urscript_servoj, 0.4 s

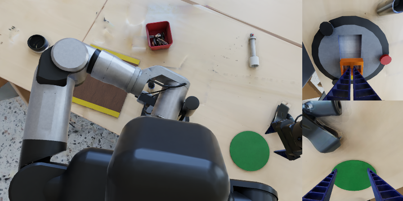R joints 15 -81 -6 -108 -88 78 -21, 205 -431 43, -4 11 -99, -87 -49 -2, 70. L joints -95 28 -85 -109 83 75 -82, 238 -44 71, 0 0 -100, 93 -37 0, 7. Camera 92 -1 983, 21 3 -98, 14 -99 0
servoj([0.2572, -1.4125, -0.1110, -1.8788, -1.5329, 1.3529, -0.3635]) # right
rq_move(84) # right
servoj([-1.6564, 0.4957, -1.4758, -1.9059, 1.4566, 1.3061, -1.4392]) # left
rq_move(238) # left

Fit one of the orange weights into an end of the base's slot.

servoj([0.2651, -1.4127, -0.1140, -1.8748, -1.5350, 1.3536, -0.3685]) # right
servoj([-1.6560, 0.4940, -1.4775, -1.9038, 1.4535, 1.3061, -1.4394]) # left
rq_move(255) # left
